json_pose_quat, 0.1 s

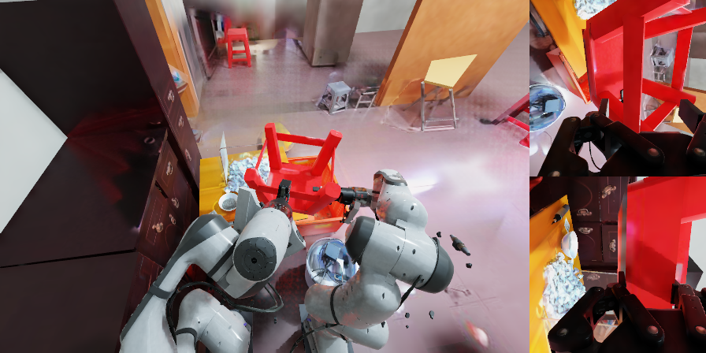R 459 -203 757, 18 98 2, -1 -2 100, 50. L 286 -39 985, 72 -26 -65, 61 -22 76, 89. Camera -66 28 1544, 63 -2 -78, -6 -100 -3
{"right": {"position": [0.459, -0.203, 0.757], "rotation": [0.067, 0.063, 0.697, 0.711], "gripper": 0.050}, "left": {"position": [0.286, -0.039, 0.985], "rotation": [0.343, 0.742, 0.521, 0.244], "gripper": 0.089}}

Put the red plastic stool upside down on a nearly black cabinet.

{"right": {"position": [0.456, -0.200, 0.763], "rotation": [0.065, 0.058, 0.691, 0.718], "gripper": 0.012}, "left": {"rotation": [0.344, 0.742, 0.521, 0.244]}}
